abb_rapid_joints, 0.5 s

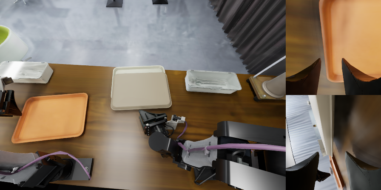R joints 71 109 20 61 48 116, 215 2 40, 89 32 -31, -32 -4 -95, 46. L joints 51 106 76 -53 10 45, 216 575 59, 22 0 -98, 9 -100 2, 36. Camera 56 2 552, 46 0 -89, 0 -100 0
T_ROB_R: MoveAbsJ [71.5,108.9,20.0,61.0,48.1,115.8], vmax, fine, tool0;
T_ROB_R: g_MoveTo 46.0;
T_ROB_L: MoveAbsJ [51.1,105.5,76.2,-53.0,9.7,45.3], vmax, fine, tool0;
T_ROB_L: g_MoveTo 36.0;

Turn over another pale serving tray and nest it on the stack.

T_ROB_R: MoveAbsJ [71.5,108.9,20.0,60.8,48.1,115.8], vmax, fine, tool0;
T_ROB_L: MoveAbsJ [51.4,105.8,74.7,-52.9,7.2,45.2], vmax, fine, tool0;
T_ROB_L: g_MoveTo 35.9;
